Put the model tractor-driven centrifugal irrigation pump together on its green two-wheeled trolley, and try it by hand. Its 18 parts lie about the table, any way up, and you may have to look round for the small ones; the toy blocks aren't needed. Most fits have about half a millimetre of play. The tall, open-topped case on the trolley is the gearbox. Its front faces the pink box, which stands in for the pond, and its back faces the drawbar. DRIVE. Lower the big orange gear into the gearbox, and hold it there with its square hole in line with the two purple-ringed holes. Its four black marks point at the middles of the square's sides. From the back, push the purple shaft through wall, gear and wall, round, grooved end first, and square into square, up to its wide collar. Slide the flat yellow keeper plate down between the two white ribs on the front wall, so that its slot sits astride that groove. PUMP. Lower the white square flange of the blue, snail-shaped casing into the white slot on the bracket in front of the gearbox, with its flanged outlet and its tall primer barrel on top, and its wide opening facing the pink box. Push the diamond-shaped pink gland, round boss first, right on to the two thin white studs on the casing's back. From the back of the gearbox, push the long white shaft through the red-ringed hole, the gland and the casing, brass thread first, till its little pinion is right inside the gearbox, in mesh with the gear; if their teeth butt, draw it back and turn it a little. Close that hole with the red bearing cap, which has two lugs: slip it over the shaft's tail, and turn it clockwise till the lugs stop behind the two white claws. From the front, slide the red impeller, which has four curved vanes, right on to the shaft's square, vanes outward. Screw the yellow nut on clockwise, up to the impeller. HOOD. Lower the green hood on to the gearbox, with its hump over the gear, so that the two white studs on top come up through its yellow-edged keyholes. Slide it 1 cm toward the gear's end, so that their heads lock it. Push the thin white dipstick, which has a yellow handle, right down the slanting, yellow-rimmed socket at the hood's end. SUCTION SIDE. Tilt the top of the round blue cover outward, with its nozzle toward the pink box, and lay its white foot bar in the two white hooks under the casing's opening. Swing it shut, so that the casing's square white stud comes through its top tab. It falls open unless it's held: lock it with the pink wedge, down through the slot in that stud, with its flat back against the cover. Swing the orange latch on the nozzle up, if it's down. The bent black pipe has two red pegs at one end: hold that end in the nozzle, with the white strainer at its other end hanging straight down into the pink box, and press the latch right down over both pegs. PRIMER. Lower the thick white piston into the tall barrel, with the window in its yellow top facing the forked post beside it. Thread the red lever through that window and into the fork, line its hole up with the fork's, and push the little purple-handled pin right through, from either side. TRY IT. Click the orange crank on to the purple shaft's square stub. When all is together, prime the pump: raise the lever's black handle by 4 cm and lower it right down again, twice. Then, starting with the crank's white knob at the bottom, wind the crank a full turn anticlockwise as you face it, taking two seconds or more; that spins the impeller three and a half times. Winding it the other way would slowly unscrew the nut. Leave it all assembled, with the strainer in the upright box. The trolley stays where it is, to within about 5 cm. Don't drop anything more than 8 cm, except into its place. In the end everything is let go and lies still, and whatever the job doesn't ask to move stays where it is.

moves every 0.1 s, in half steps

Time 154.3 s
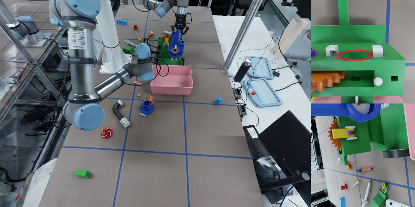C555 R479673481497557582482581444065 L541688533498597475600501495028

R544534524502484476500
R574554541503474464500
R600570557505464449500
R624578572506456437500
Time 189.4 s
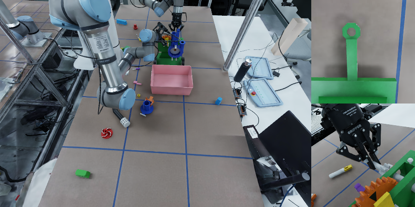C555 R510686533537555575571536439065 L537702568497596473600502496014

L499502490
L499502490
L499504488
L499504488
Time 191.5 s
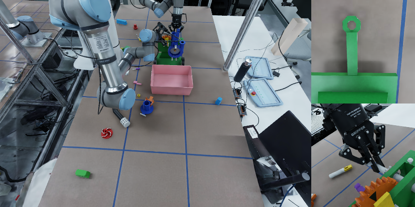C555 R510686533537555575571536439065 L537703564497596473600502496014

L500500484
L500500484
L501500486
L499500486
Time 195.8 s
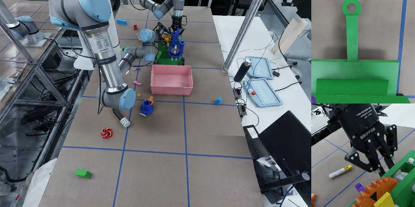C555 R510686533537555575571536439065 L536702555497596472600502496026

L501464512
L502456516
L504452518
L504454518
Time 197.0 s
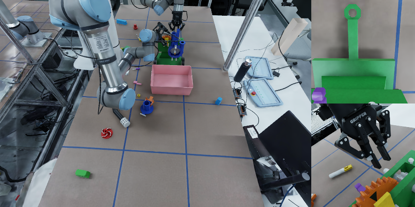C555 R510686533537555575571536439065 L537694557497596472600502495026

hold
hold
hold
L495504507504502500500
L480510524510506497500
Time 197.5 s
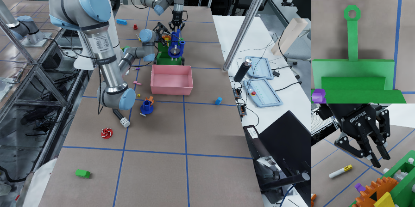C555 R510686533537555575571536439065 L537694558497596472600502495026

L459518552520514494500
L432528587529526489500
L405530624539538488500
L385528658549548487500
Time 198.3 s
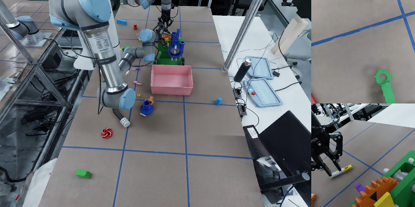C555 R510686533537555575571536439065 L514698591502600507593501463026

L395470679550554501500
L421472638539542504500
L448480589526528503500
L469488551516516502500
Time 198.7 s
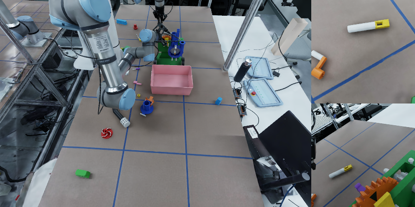C555 R510686533537555575571536439065 L504695609504597524584509447026

L482494526508508501500
L491498511504504500500
L494500505
hold
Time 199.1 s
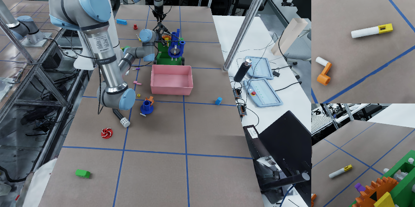C555 R510686533537555575571536439065 L503694612505596527583511445026

hold
hold
L496506500500502502500
L483520508505510506500
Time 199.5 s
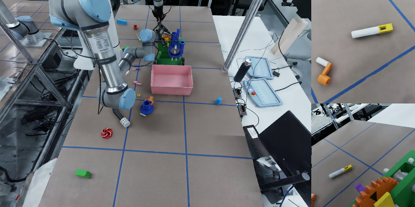C555 R510686533537555575571536439065 L502694612505596527582511445026

L460544520511520509500
L431570537518532516500
L403596556526548522500
L373616577533562529500
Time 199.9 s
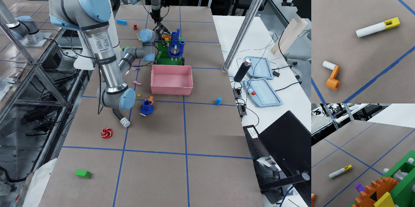C555 R510686533537555575571536439065 L495702616503594533574520436026

L347630597537576535500
L325634619544590542500
L311632641547604548500
L352598613538584539500
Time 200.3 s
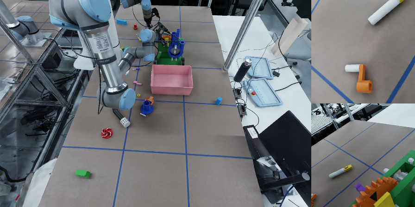C555 R510686533537555575571536439065 L478716627502589546548539422026

L347586627540594542500
L347574641543604546500
L339566662547620554500
L341554680552636561500
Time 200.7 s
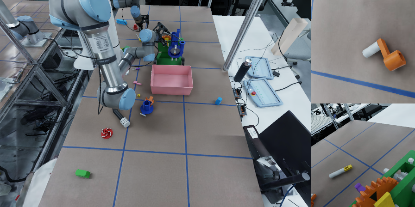C555 R510686533537555575571536439065 L456728646510579561498561421026

L355538685555648567500
L377520681557656569500
L403504666557660569500
L430492647555662567500
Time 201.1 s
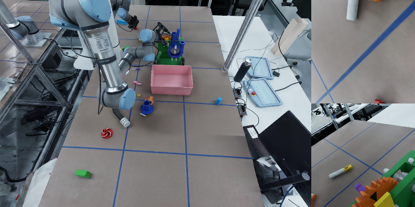C555 R510686533537555575571536439065 L439732668530569565438567458026

L453484621552662565500
L471480595548660562500
L486480568546654558500
L494482543541648552500
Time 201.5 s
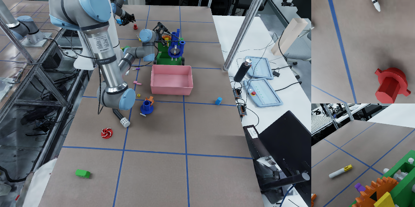C555 R510686533537555575571536439065 L434729681553568551415548523026

L500486520537638547500
L502488502532626541500
L501492490526612536500
L500494482521596528500
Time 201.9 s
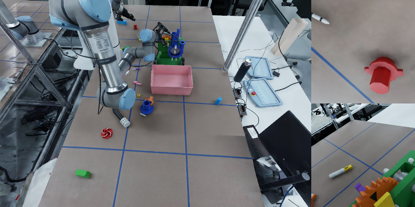C555 R510686533537555575571536439065 L434728682562572532431529566026

L498496480516576523500
L498498484511554515500
L499498490507534509500
L499500494505520506500
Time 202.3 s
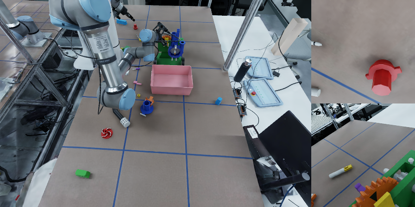C555 R510686533537555575571536439065 L434727680562576517453519586026

L500500498502510504500
hold
hold
hold
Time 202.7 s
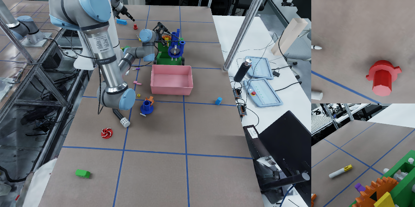C555 R510686533537555575571536439065 L434727680562577515456518588026

hold
hold
hold
L500500500490486497522
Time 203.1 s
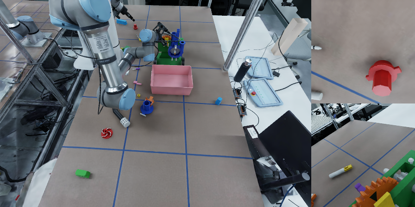C555 R510686533537555575571536439065 L434727680562577515456518588026

L500500500478474496522
L500500500467462495522
L500500500461454494522
L500502500459450494515
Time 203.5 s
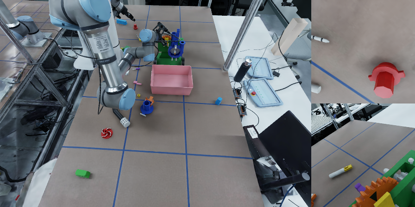C555 R510686533537555575571536439065 L434727680561578515445528579047

L498502500457448494500
L498502500457446494500
L498502500457446494500
L498502500457446494500
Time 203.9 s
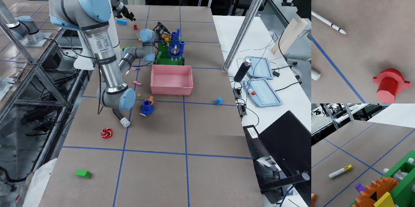C555 R510686533537555575571536439065 L434728680560579515430542558048

L498502500457446492500
L498502500457446492500
L498502500457444494500
L498502500457444494500
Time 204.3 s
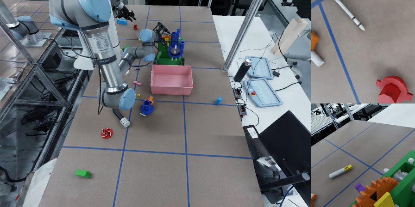C555 R510686533537555575571536439065 L434728680559580514421552532048

L498502500459444494500
L498502500459444494500
L498502500459444494500
L500502500459444494500
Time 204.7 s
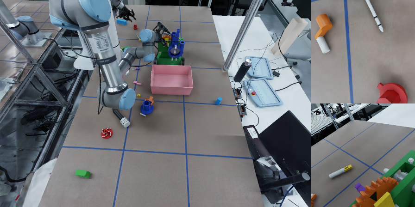C555 R510686533537555575571536439065 L434728680558581514418558504048

L500504500459444494500
L498504500459446494500
L498504500459444494500
L498504502459444494500
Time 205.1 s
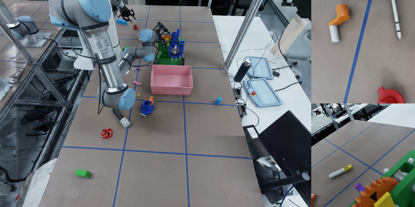C555 R510686533537555575571536439065 L433728680556582514422558475048

L498504502459444494500
L498504502459444494500
L498504500461444494500
L498504500461444494500
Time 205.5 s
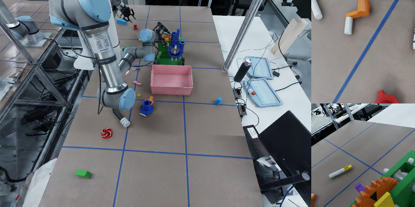C555 R510686533537555575571536439065 L433729680555582513433553448048

L500504500461444494500
L500502502461444494500
L500502502461442494500
L500502502461442494500
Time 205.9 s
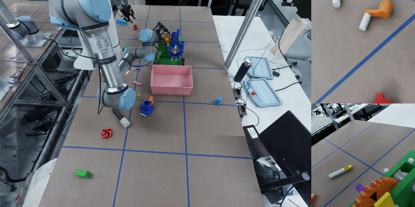C555 R510686533537555575571536439065 L433729680554583513449544426048

L498504502461442496500
L498504502461442496500
L498504502461442496500
L498504502463442495500
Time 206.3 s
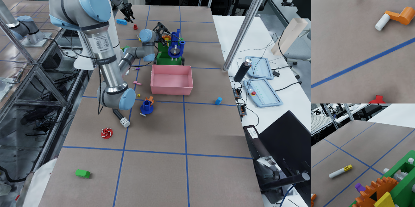C555 R510686533537555575571536439065 L433729680553584512468534412048

L498504502463442493500
L498504502463442493500
L500504502463442493500
L500504502463442493500
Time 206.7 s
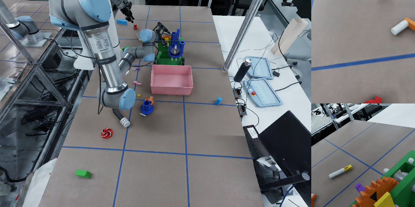C555 R510686533537555575571536439065 L432730681552585512494518402048

L500504500463442495500
L498504500463442495500
L498504500463442495500
L498504502463442495500
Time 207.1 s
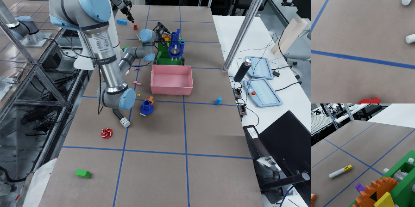C555 R510686533537555575571536439065 L432730681551585512516504401048

L498504502463442493500
L500504502465440493500
L500504502465440495500
L500504502474454497500
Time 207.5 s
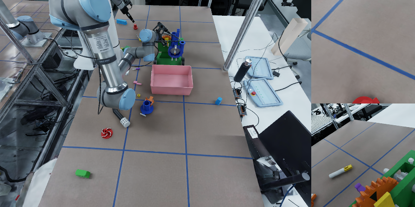C555 R510686533537555575571536439065 L432731681550586511542488410048

L500502502482470498500
L502502502490482497500
L502500502494492499500
L500500500
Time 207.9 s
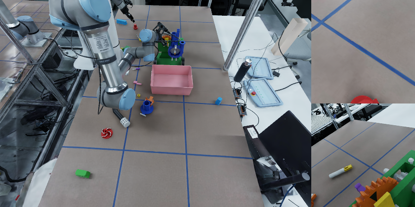C555 R510686533537555575571536439065 L432731681549586511551482416048

L500502500490484499500
L500502500484472498500
L500504500476458496500
L498504502471450495500
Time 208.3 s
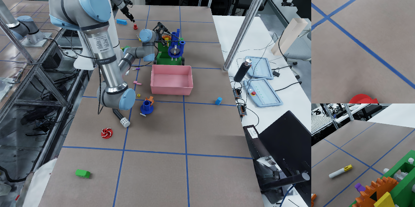C555 R510686533537555575571536439065 L432731681549587511559477423048

L500504502469444495500
L500504502467442495500
L500504502467440495500
L500504502467440495500
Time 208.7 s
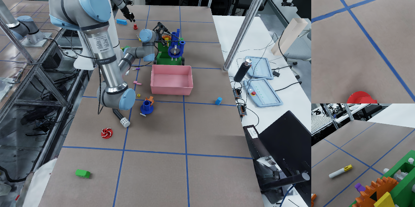C555 R510686533537555575571536439065 L432731681548587511573467440048

L500504502467440495500
L500504502467440495500
L500504502467440495500
L500504502467440495500
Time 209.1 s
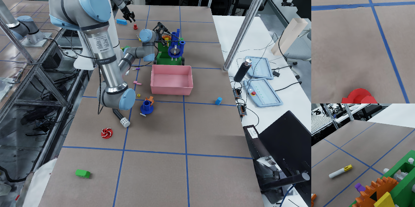C555 R510686533537555575571536439065 L431732681547588510584459465048

L500504502467440493500
L500504500467440493500
L500504500467440493500
L500504500467440495500
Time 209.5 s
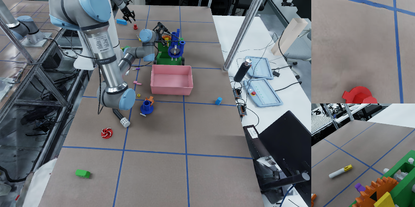C555 R510686533537555575571536439065 L432732681547588510588453497048

L500504500467438495500
L500506500467438495500
L502506502467438495500
L502506502469438495500
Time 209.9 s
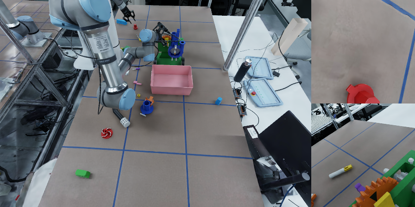C555 R510686533537555575571536439065 L431733681546588510584453526048

L500506502469440493500
L500504502469440493500
L500506500469440493500
L498506500469438493500
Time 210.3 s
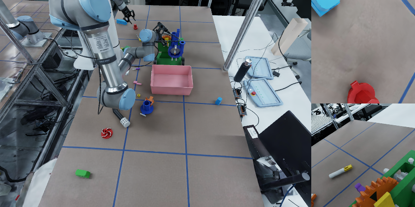C555 R510686533537555575571536439065 L432734682546588510573456552048

L500506500469438493500
L500506500467438493500
L500506500467438493500
L500508500467438493500
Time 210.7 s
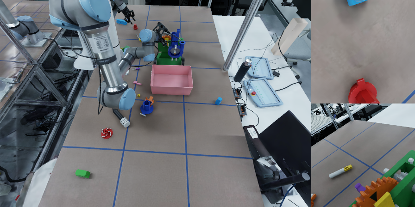C555 R510686533537555575571536439065 L432734682546588510555463575048

L500508500469440493500
L500508500469440493500
L500508500469440493500
L502508500469438493500
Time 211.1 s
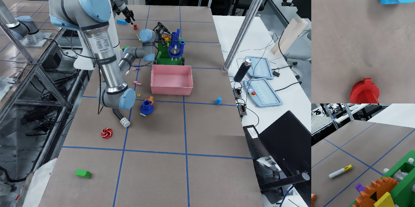C555 R510686533537555575571536439065 L432735682546588510533472590048

L502510500469438491500
L502510500469438491500
L502512500469438491500
L504512500469438491500
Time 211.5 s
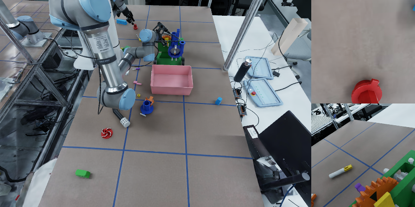C555 R510686533537555575571536439065 L432736682547588511511483598048

L504512502469440489500
L506514501469440489500
L506516501477454490500
L508516501485468493500
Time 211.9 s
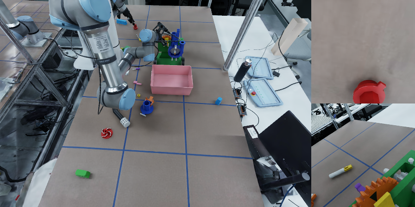C555 R510686533537555575571536439065 L433738683548587511483496599048

L508516501491482495500
L508516499496490498500
L506514499498494498500
L506514499
